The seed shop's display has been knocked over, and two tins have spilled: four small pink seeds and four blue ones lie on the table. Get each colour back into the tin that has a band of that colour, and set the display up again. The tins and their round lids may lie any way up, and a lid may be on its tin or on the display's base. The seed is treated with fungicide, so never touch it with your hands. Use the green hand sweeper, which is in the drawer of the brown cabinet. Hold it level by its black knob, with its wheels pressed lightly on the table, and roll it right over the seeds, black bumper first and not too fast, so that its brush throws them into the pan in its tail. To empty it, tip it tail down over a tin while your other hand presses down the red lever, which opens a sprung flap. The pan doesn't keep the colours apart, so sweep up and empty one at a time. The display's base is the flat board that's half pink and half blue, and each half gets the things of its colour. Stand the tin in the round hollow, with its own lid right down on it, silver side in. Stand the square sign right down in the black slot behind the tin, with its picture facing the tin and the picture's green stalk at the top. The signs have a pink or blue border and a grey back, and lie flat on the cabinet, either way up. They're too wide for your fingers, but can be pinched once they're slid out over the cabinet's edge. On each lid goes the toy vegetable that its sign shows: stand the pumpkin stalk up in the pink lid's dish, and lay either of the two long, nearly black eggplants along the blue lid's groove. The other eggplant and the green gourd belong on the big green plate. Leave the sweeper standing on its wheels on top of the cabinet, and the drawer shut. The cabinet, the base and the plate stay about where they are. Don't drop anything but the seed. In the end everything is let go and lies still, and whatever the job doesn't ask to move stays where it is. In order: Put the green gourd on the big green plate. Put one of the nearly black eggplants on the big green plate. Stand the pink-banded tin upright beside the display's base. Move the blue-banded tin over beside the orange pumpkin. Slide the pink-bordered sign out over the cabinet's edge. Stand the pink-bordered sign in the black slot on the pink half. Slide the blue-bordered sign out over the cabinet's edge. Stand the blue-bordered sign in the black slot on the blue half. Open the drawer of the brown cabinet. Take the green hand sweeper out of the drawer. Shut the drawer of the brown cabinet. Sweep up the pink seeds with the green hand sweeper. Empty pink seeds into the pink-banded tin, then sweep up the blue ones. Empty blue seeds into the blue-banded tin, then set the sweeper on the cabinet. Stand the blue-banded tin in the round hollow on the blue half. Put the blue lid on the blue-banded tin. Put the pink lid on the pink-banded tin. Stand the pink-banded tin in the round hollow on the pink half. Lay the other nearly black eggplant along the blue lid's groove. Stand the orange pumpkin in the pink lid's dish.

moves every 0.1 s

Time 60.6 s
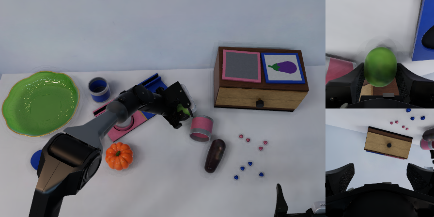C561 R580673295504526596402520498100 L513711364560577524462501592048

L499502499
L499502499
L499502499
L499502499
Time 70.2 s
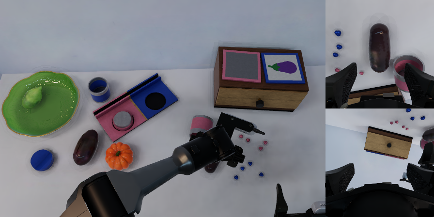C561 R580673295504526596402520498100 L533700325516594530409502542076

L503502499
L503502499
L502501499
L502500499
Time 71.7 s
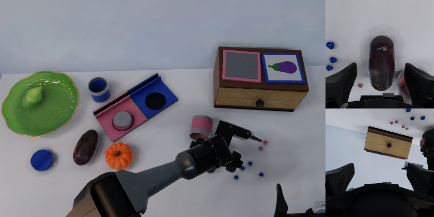C561 R580673295504526596402520498100 L534711325516594531409502542076

L498506499
L498503499499500501460
L497503499499500501460
L497503499499500501468
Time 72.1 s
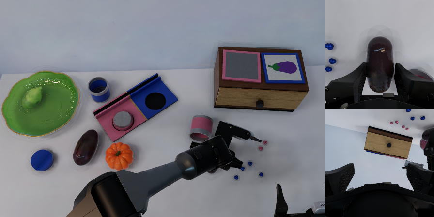C561 R580673295504526596402520498100 L535711325517594531409502542043

L497502499499500501485
L498502499499501501487
L498502499499501501487
L498502499499500501487
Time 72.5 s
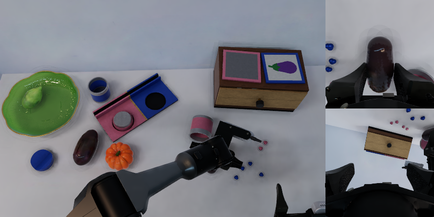C561 R580673295504526596402520498100 L535711325517594531409502542042

L498502499
L498502498
L498502499
L498502499
L499502499
L499502498
L499501499
hold
L499498499
L500494499
L499486499
L499477499
L497464501501503499490
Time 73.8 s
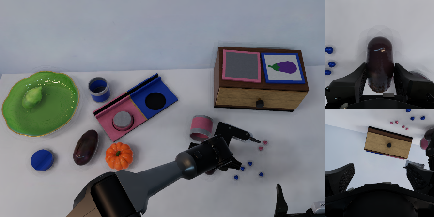C561 R580673295504526596402520498100 L533710324513595528409500542041

L497452503503506498490
L488441508505512498490
L476438512506515500490
L461445518505513502490
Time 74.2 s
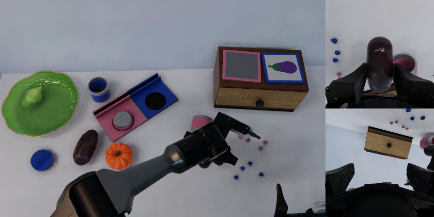C561 R580673295504526596402520498100 L527695325516595528415498553041

L451453523503509504490
L440465528501504504490
L434472531499501504490
L430479533498497503490
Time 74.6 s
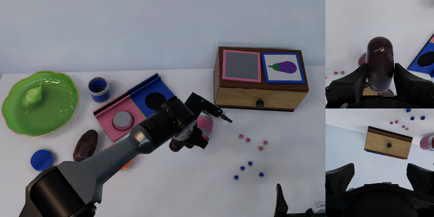C561 R580673295504526596402520498100 L507686333511596525418495557041

L429483534498495503490
L429487534498493502490
L429489534499493501490
L429491533500492500490
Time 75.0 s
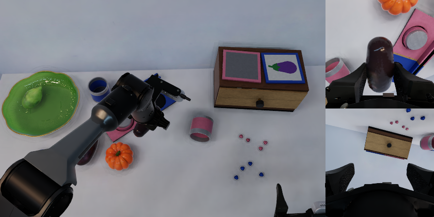C561 R580673295504526596402520498100 L482685342506598520413495550041

L428492533501491499490
L428493533502491499490
L428494533503491498490
L428495533505491498490
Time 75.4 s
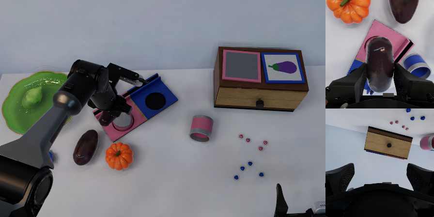C561 R580673295504526596402520498100 L457685351504598518408497540041

L429498534506490498490
L429502534507490497490
L428506535508491497490
L429511535509491497490
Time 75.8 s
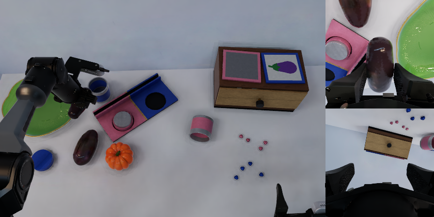C561 R580673295504526596402520498100 L432688358505598521404499528041

L429514535510492498490
L435519533510492497490
L441522530510493497490
L457523525509495497490
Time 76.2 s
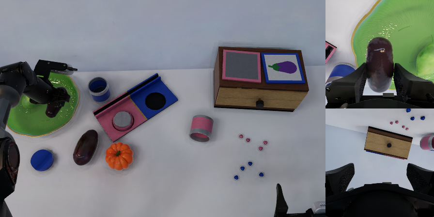C561 R580673295504526596402520498100 L412699365507596527402502519041

L470522521508497498490
L484520516507499499490
L492519512506500501490
L495515509505500501490
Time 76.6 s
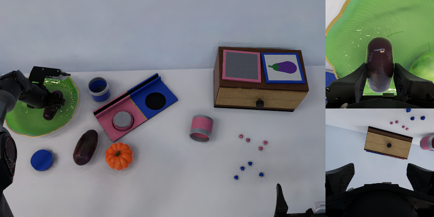C561 R580673295504526596402520498100 L407708367509595530402504518041

L496511508504500501490
L496506508504500501490
L496503508504499502490
L496502506503499502490
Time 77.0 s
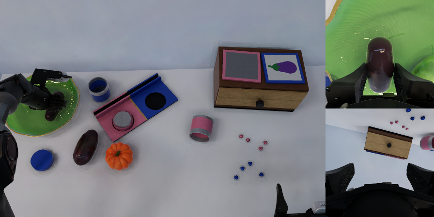C561 R580673295504526596402520498100 L407710368509594532402503518041

L496502504
L497502503501500501518
L497502503501500501518
L497501503501500501511
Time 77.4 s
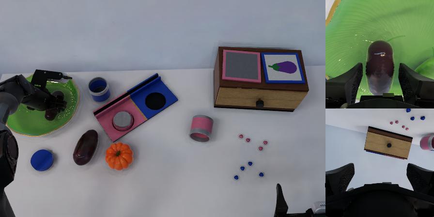C561 R580673295504526596402520498100 L407711368509595531402503518057

L497498504
L497496504
L498496504
L498497503
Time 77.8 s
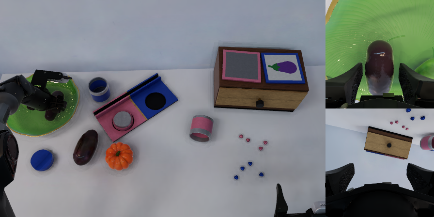C561 R580673295504526596402520498100 L407712368509594532402503518057

L498497503
L498497502
L499497502
L499498501
L499498501
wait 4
R496500502498498502500 L500493499
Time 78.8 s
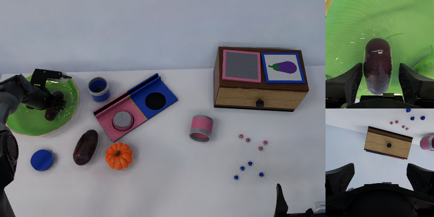C561 R580674295503527596402520498100 L406711369508594533402502518057

R492500504497497504500 L499487498
R483499511492494509500 L499474495
R476497518490492513500 L500464493
R466496529486491517500 L501459492500500500500
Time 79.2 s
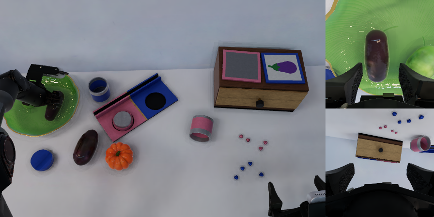C561 R575676298493539592401510488100 L405703369508594533402501519057

R460497536484491520500 L501459491501499501500
R455500545484495521500 L504464479502500503500
R452503551484498520500 L507468468503502505500
R451506555486503517494 L511473450502503507500
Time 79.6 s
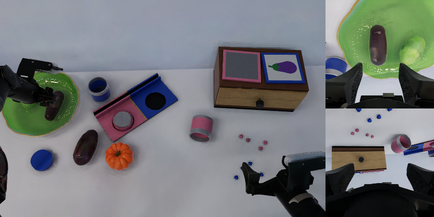C561 R559678312476555580403485482099 L406690361504593536402496519057

R453508556489505515494 L513476440502505508500
R468505539494506508500 L510485458502504505500
R469508539496510505500 L510487456502504505500
R464511544495513503500 L512486447502504505500
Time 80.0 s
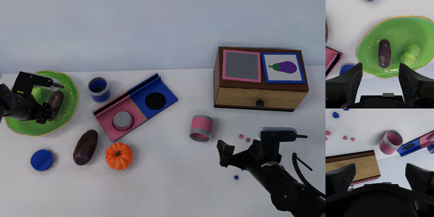C561 R545682326475560576405472491095 L409683345499592539403489523057

R462516549495518502500 L513485434503506507500
R465519547495520501500 L514484430505507507500
R475519535496519500500 L514485430507507508500
R483518525496518498500 L514486430508507508500
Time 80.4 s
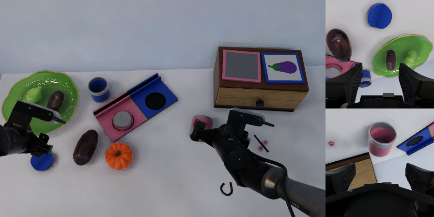C561 R533688340489564576406470513095 L414676322494589545406479528057

R491514514497513498500 L512488434510507508500
R495511508497509498500 L511490437511506507500
R498506503498505498500 L510494447510506506500
R500503502 L508497455509505505500
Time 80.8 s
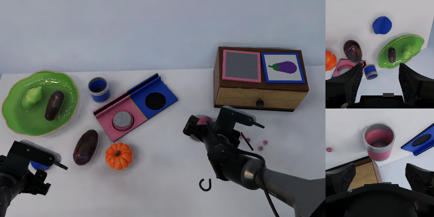C561 R531691342498566575407471523095 L417670303489581558411466530057

L506501468505504503500
L504503478503503502500
L503505488
L503506493
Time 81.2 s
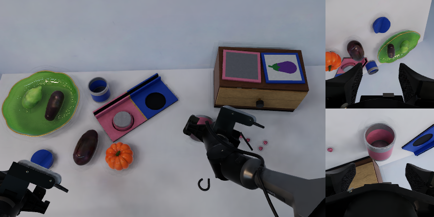C561 R531691342499567575407472524095 L418668297488576564413461530057

L502506496
L502506496
L502506496
L502506497
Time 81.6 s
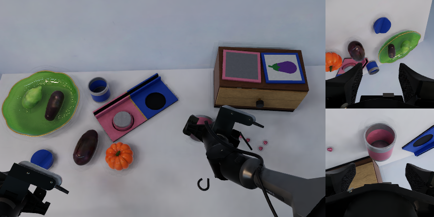C561 R531691342499567575407473524095 L418669296489576564413461531057

L501505498
L500503499
hold
hold
hold
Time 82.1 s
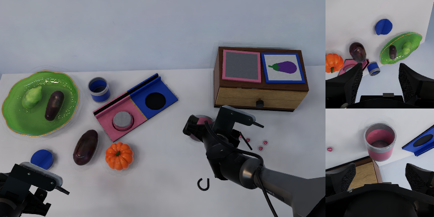C561 R531691342499567575407473524095 L419670296489577563413462531057

R498506501
R496511502
R494521503
R492527504
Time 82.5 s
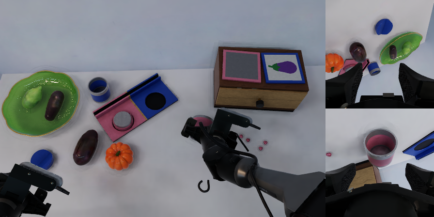C561 R530696343500567574407473524095 L419670296489577563413462531057

R491531504
R490531504502500501500
R492524503
R494517503
